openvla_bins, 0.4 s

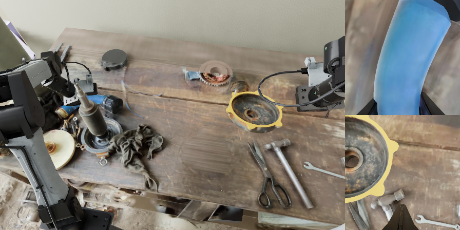R 394 -32 610, 19 17 97, 98 -3 -19, 0. L -361 -64 860, 29 31 91, 21 90 -37, 36. Camera 709, 0 -55 -84

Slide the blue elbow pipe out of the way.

128 128 128 128 128 128 0 129 103 128 127 116 109 64
